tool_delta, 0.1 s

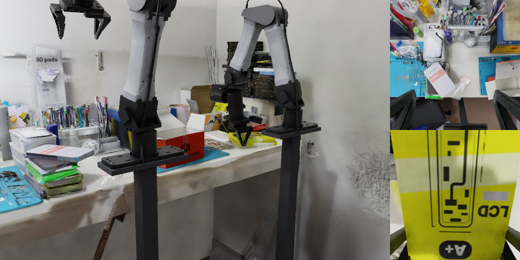R 167 346 1369, 11 99 13, 37 9 -92, 89. L -324 -35 1046, -28 89 37, 80 0 60, 98. Camera 375, 0 22 98, 100 0 0

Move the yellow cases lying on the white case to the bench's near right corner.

R513528510490507498487
